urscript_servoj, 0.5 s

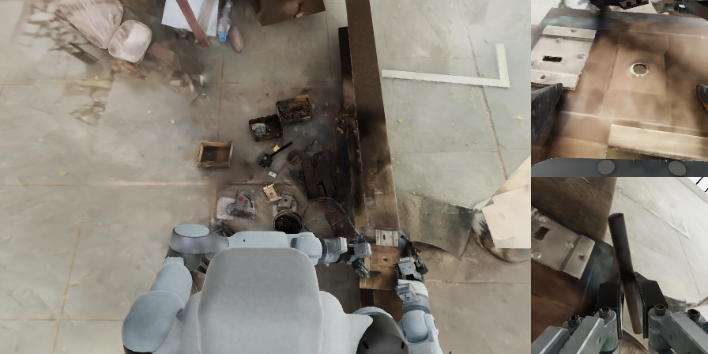R joints -113 63 48 103 -2 8 6, 329 -477 26, 91 -18 -36, 7 -82 57, 12. L joints 18 -88 68 -74 -44 11 3, 294 -376 5, 5 -87 -49, -100 -6 0, 101. Camera -41 -15 1315, 43 2 -90, 1 -100 -1
servoj([-1.9682, 1.0980, 0.8326, 1.8003, -0.0364, 0.1348, 0.1026]) # right
rq_move(224) # right
servoj([0.3141, -1.5322, 1.1915, -1.2967, -0.7711, 0.1904, 0.0513]) # left
rq_move(0) # left

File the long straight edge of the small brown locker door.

servoj([-1.8693, 1.0684, 0.8032, 1.7766, -0.0273, 0.0711, 0.0777]) # right
rq_move(255) # right
servoj([0.3200, -1.5234, 1.2099, -1.2800, -0.7692, 0.2123, 0.0501]) # left
